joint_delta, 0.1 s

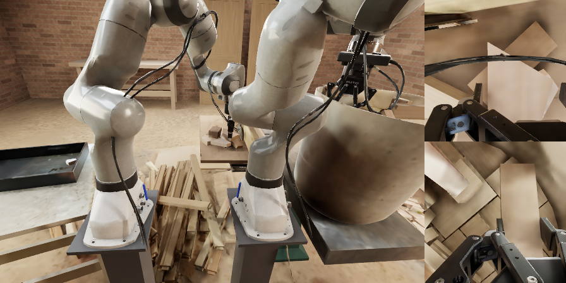R joints -21 -45 -36 -146 -26 89 1, 99 -495 368, -22 18 -96, 64 77 0, 45. L joints -40 27 -4 -116 3 143 -124, 436 -187 129, -1 1 -100, -98 18 1, 87. Camera -534 -7 599, 88 -8 -46, -7 -100 4

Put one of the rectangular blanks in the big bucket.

R496508482465485546504460 L499508501501501509499501
